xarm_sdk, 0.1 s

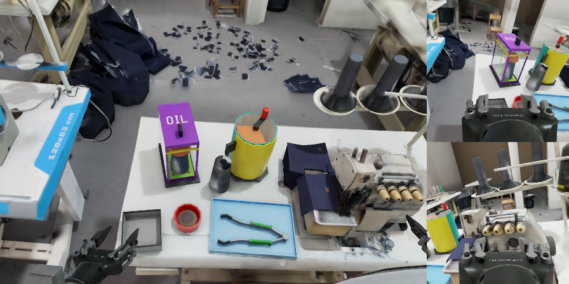R 301 -347 212, 95 14 -26, 10 -98 -18, 62. L 297 322 200, 83 -27 -49, -19 -96 19, 62. Camera 10 200 854, 62 -10 -78, -6 -99 8
right.set_servo_cartesian([301.3, -346.6, 212.1, -144.6, -71.4, -28.3])
right.set_gripper_position(520)
left.set_servo_cartesian([297.3, 322.3, 200.1, 158.6, -57.9, 7.1])
left.set_gripper_position(514)

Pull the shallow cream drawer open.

right.set_servo_cartesian([303.0, -321.6, 212.0, -124.0, -60.4, -56.1])
right.set_gripper_position(239)
left.set_servo_cartesian([278.7, 315.7, 140.2, 133.9, -52.6, 35.0])
left.set_gripper_position(421)
